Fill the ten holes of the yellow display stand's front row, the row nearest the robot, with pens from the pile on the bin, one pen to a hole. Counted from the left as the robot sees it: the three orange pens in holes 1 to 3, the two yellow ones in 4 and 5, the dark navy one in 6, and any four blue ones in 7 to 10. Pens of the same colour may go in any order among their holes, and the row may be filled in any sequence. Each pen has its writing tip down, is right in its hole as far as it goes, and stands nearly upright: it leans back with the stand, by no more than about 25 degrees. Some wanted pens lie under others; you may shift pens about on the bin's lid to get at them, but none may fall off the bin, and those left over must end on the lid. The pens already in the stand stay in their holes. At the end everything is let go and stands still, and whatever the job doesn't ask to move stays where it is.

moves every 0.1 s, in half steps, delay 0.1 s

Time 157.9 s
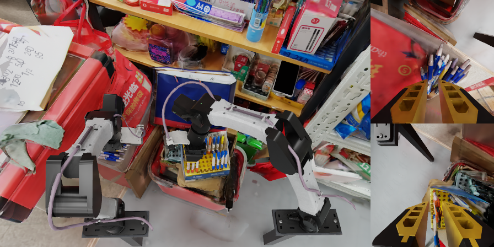C560 R502726348473592471484525595024 L437728363484596522504523403015

L512484510497520503500
L509484514500514502500
L509484514502512502500
L509484514502510502500
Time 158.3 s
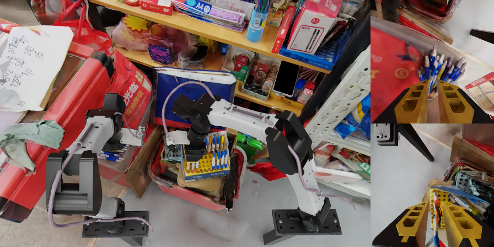C560 R502726348473592471484525595024 L438728362484597519499519402012

L509484514502510502500
L507488513502506500500
L503494505
hold
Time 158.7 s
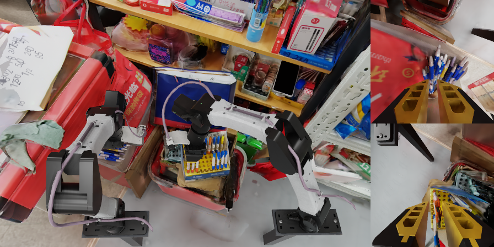C560 R502726348473592471484525595024 L439727364484596521495520402012

hold
hold
hold
R500490500500500502500 L505508487502508500500
R498478500503500505500 L508518472502514500500
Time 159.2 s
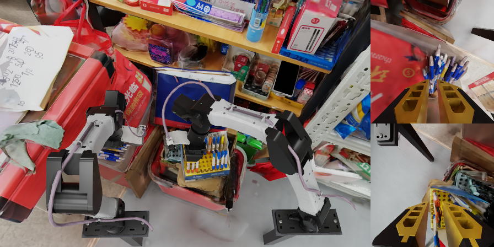C560 R502726348473592471484525595024 L439726364484597521495520402012

R496464501506500509500 L513534448504524499500
R495448503509500512500 L518544432506530499500
R493438506515506519500 L515540447503524497500
R492428508520512526500 L511534467502516498500
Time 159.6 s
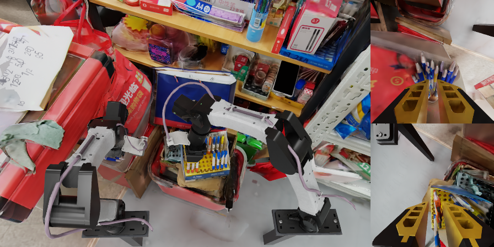C560 R502726347473592472484525596024 L440731358485596525484523404012

R494418508527524537500 L507524484499510496500
R496416509530536544500 L505520487499506496500
R503412505530544553500 L504514489
R507412503527550557500 L503514487
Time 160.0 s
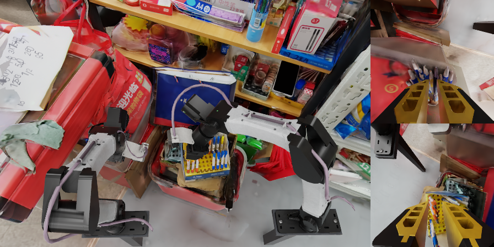C560 R500718350451587491492506599024 L441733357487595527479523405012

R510414498522550561500 L503514485
R510420498516550562500 L503512487
R509426496513546565500 L503512487
R510430498511542567500 L503512487
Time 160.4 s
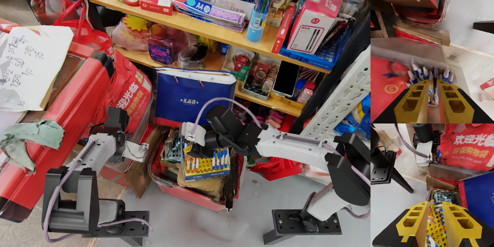C560 R500706352423561520517489598024 L441734356487596527478523405012

R512432497508538570500 L502508489
R512432499506534572500 L501502496
R513440501502528563500 L502498500
R511452504498522556500
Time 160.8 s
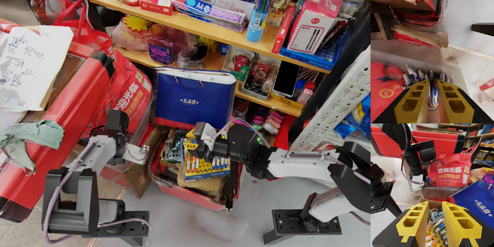C560 R501695351410521538537491592024 L442735355488596526478523405012

R505480505493514534500
R503498503492510518500
R500494500494506510500
R500486498498504509500
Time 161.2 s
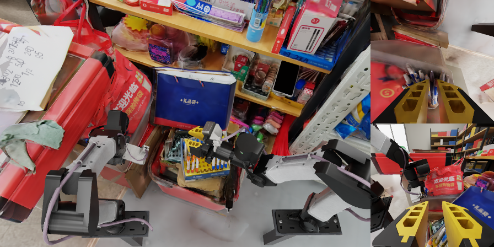C560 R502692352411504544544498590024 L442735355489596526478523405012

R500486498499502506500
R499486496
R499488496
R500488498
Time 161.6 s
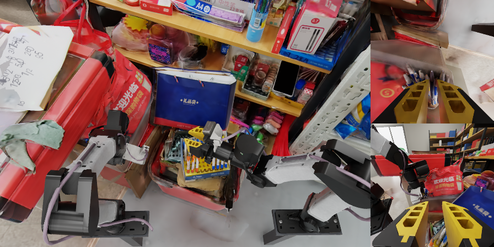C560 R502692352411503545545500589024 L442735355489596526478523405012

R500490500
R500490500
R500492500
R500492500
R500492498
R500492500
R500492500
R500492500
R500492500
R500494500
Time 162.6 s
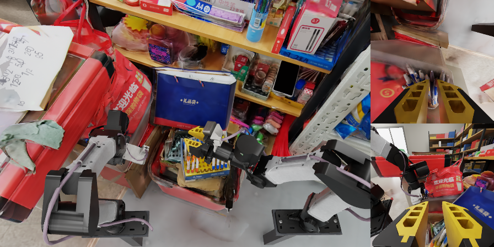C560 R502691352411502546546501589024 L442735355489596526478523405012

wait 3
L504502501
L511502502501500504500
L517502502503500505500
L521504503504498507500
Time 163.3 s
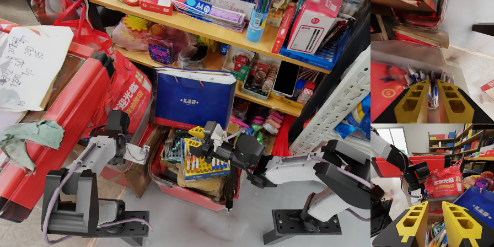C560 R502691352411502546546501589024 L443735355489596527477524406012

L515504503502496508500
L511504502501494506500
L502510498497494507500
L499514496493494506500
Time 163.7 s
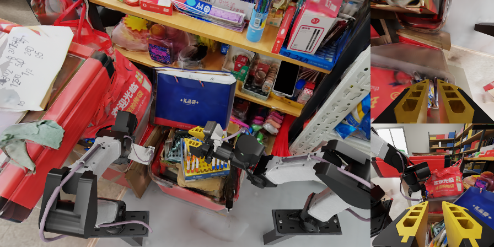C560 R502691352411502546546501589024 L446735356487595529475526407012

L496518493491494504500
L496518493491496504500
L497514497495496503500
L497510497495496503500
